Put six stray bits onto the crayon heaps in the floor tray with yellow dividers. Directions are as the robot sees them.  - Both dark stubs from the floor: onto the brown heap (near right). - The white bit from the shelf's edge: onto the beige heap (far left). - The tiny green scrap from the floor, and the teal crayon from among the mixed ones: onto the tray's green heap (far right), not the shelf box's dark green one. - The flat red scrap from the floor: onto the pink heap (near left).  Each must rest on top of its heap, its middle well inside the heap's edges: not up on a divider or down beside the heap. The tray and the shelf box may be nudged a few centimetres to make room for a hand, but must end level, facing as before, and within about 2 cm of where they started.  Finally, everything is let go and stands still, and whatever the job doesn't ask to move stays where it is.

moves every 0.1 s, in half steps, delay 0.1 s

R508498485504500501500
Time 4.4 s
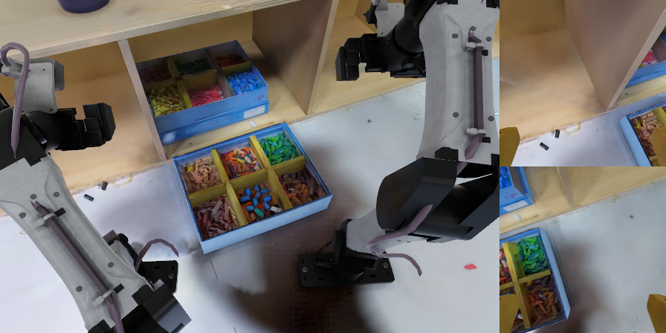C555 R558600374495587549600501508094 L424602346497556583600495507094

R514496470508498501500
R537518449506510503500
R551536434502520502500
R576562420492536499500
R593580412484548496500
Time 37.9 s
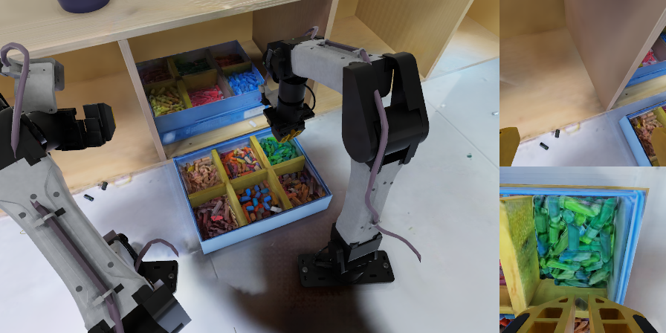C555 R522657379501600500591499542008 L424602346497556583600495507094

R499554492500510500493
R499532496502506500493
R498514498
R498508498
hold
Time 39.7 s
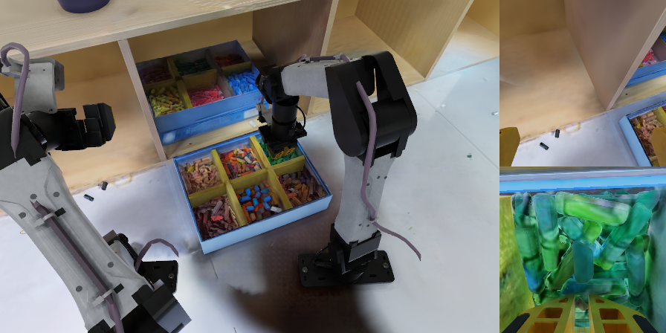C555 R521669377502600498593499538008 L424602346497556583600495507094

R502494500
R502494500
R502494500
R502494500
R502494500
R500494502
R500494502
R500496502
R500496502
R500496502
R500496502
R500496502500500500514
R500496502500500500509
R500496502500500500506
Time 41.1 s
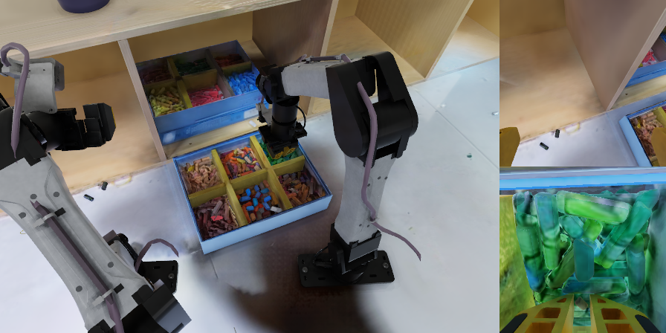C555 R521668377502600498593499538014 L424602346497556583600495507094

R500496502
R499496504
R499496504
R499496504
R496474512508500503500
R493452521511500506500
R493434519511500506500
R493426519509500505500
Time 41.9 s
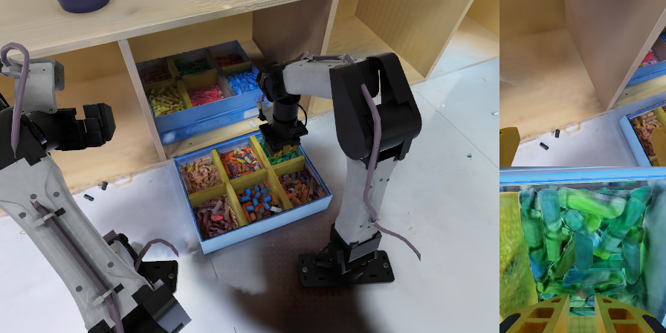C555 R521665377501600500593499538017 L424602346497556583600495507094

R488418511508486503500
R483414504508470503500
R467428491508436503500
R454446480508408503500
R455478461502388500515
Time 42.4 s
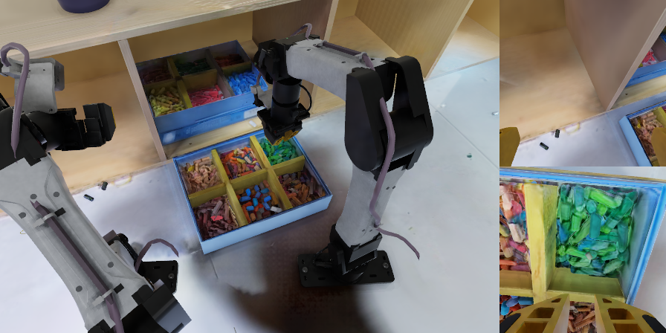C555 R518651375500600502585499553017 L424602346497556583600495507094

R460498452498380498515
R460504454500376498520
R457508458501374496513
R455510461502374498506
R455512461502376498500
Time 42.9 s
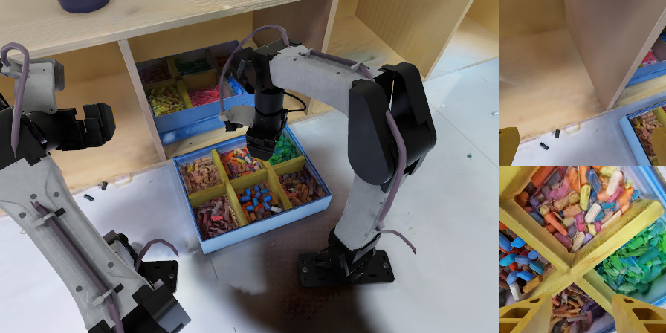C555 R509649365500600502526498597043 L424602346497556583600495507094

R461518458500388498500
R461524460500400498500
R472554470497434495500
R483582477493466493500
R496582483491486493500
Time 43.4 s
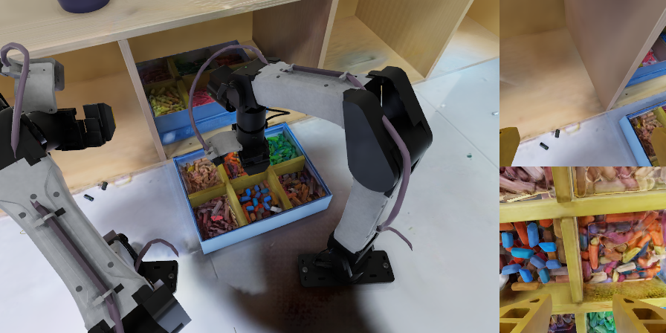C555 R500653359498600503466496594043 L424602346497556583600495507094

R506574487489494490500
R505552491493496493500
R503538494495496495500
R503530494493496495500
R505526495493496493500
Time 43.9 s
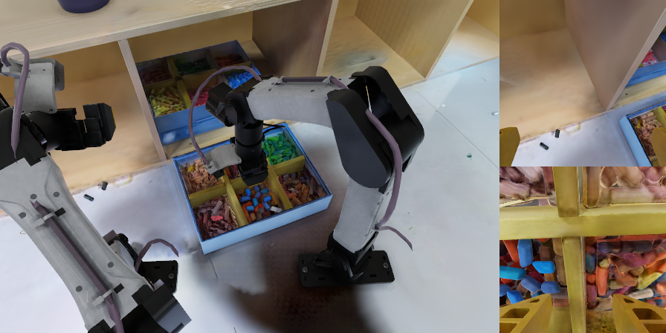C555 R500662358499600502464497593043 L424602346497556583600495507094

R503524494493496493500
R503522494495496495500
R503520494495496495500
R503520494495496495500
R503520494495496495500
R503520494495496495500
R503520494495496495500
R503518496495498495500
R502512498
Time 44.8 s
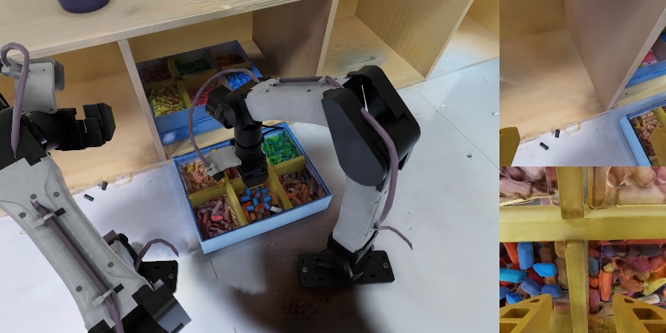C555 R500663357500600500463500593043 L424602346497556583600495507094

R500506498
hold
hold
R500502500500500500464
R500502500500500500464
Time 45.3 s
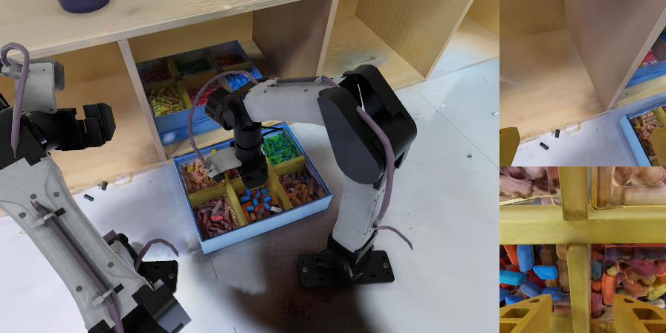C555 R500664357501600500463501593033 L424602346497556583600495507094

R500502500500500500484
R500502502500500500495
R500502502500500500495
R500502502500500500495
R503496490504500503490
R505488480505500507490
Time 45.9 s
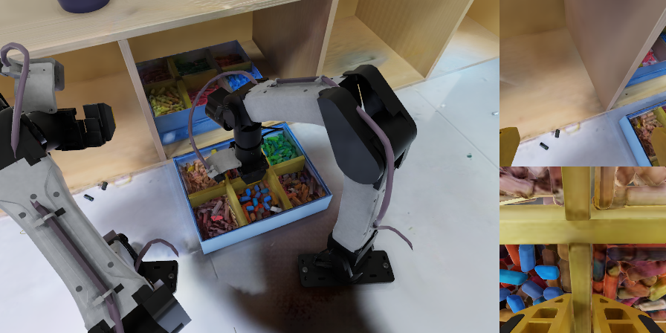C555 R500664357501600500462501593013 L424602346497556583600495507094

R510492469505500505490
R516494458
R517494448
R520496442494502501490
R517496452494504501490
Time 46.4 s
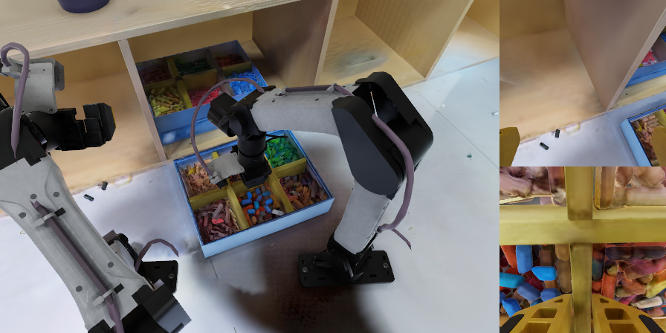C555 R501664354498600505461494592013 L424602346497556583600495507094

R516496456492504501490
R514496456492502501490
R514496458492502501490
R511496463492502501490
R509496467492502501490
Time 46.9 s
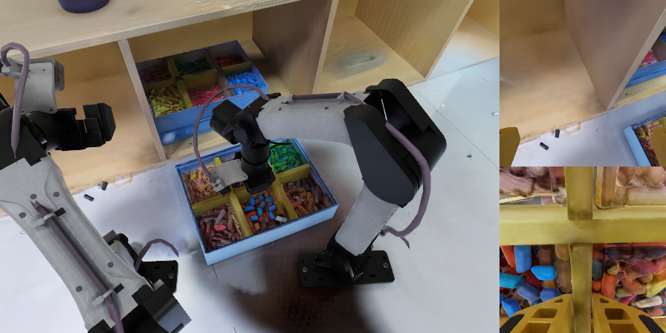C555 R503664350498600506461494592013 L424602346497556583600495507094

R508498475490502499490
R505498480488502498490
R504500486488502496490
R501500492486502496490
R498500498486502496490
R499500496488502496490
